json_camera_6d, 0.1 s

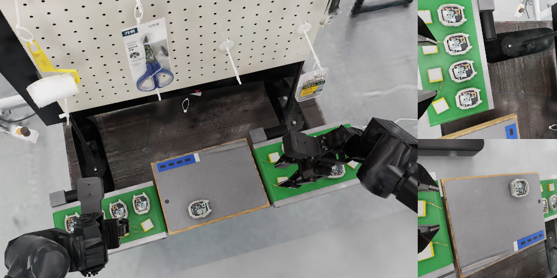R 180 86 1083, -57 39 73, -11 -91 41, 40. L -231 199 1037, -5 0 100, 99 -10 5, 56. Camera 1198, 0 -42 -91
{"right": {"position": [0.180, 0.086, 1.083], "rotation": [-0.818, -0.151, -0.555, -0.107, -0.908, 0.406], "gripper": 0.040}, "left": {"position": [-0.231, 0.199, 1.037], "rotation": [-0.097, -0.995, -0.009, 0.994, -0.097, 0.045], "gripper": 0.056}}

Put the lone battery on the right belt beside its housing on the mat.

{"right": {"position": [0.185, 0.088, 1.090], "rotation": [-0.816, -0.155, -0.557, -0.107, -0.907, 0.408], "gripper": 0.040}, "left": {"position": [-0.231, 0.199, 1.037], "rotation": [-0.098, -0.995, -0.011, 0.994, -0.098, 0.046], "gripper": 0.056}}
